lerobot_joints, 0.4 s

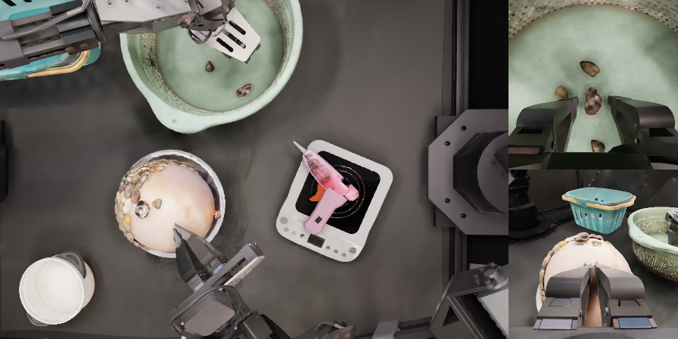R joints 35 29 12 -85 76 130, -86 20 141, 72 66 -22, 68 -74 0, 2. L joints 22 42 -21 8 60 -35, 231 -31 16, 12 -9 -99, -62 -79 0, 31. Camera 22 -132 689, -3 8 -100, 0 -100 -8
{"right_j1.pos": 35.4, "right_j2.pos": 29.2, "right_j3.pos": 12.1, "right_j4.pos": -85.3, "right_j5.pos": 75.9, "right_j6.pos": 130.0, "right_grip.pos": 3, "left_j1.pos": 22.4, "left_j2.pos": 42.2, "left_j3.pos": -21.0, "left_j4.pos": 7.8, "left_j5.pos": 60.2, "left_j6.pos": -34.7, "left_grip.pos": 47}

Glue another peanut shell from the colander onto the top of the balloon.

{"right_j1.pos": 35.4, "right_j2.pos": 29.1, "right_j3.pos": 12.1, "right_j4.pos": -85.2, "right_j5.pos": 75.9, "right_j6.pos": 130.0, "right_grip.pos": 3, "left_j1.pos": 22.3, "left_j2.pos": 42.3, "left_j3.pos": -21.1, "left_j4.pos": 7.8, "left_j5.pos": 60.3, "left_j6.pos": -34.7, "left_grip.pos": 13}
